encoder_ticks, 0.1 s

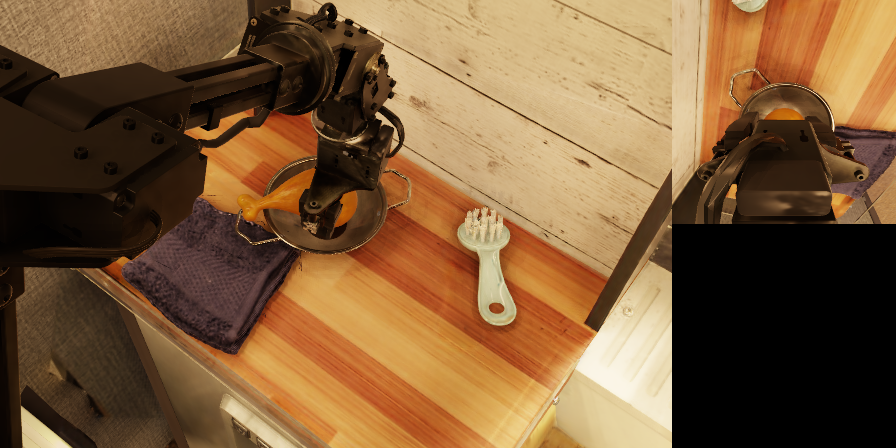R joints 9 20 13 6 55 79, 338 63 36, 1 8 -100, -96 -29 -3, 42. Camera 35 -183 582, 43 35 -83, 62 -78 0
2145,2280,2197,2119,2670,2944,42

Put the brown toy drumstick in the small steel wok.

2145,2283,2201,2119,2668,2950,0
